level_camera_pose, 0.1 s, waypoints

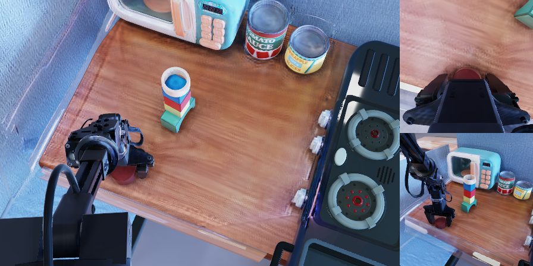R -121 764 230, -1 100 1, 100 1 -5, 55. Camera 781, 0 94 35, 100 0 0
R470691308499600501600501495055

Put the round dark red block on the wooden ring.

R470691307500600500600500496000
